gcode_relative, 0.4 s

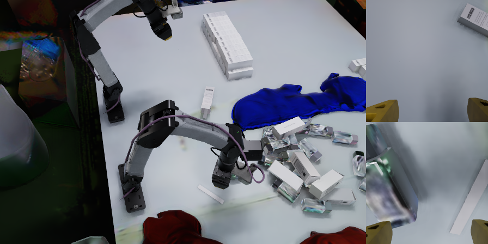R 327 -297 74, -2 1 -100, -60 -80 0, 59. L 276 258 313, 44 0 -90, 1 -100 0, 50. Camera 38 -748 1086, 18 58 -80, 96 -29 0

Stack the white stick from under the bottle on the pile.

T1 G91 G1 X-19.2 Y-14.2 Z-1.6 A0.0 B-0.2 C-6.8 S38.6
T2 G91 G1 X0.0 Y0.0 Z0.0 A0.0 B0.0 C0.0 S50.3
